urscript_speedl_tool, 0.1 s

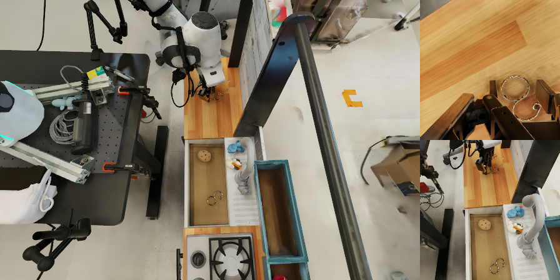R 0 724 461, 4 100 -2, 44 0 90, 51. Camera 849, 0 94 33, 100 0 0

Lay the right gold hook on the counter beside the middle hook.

speedl(in_tool([-0.056, -0.147, -0.046, 0.04, 0.08, -0.27]), a=5)
rq_move(111)
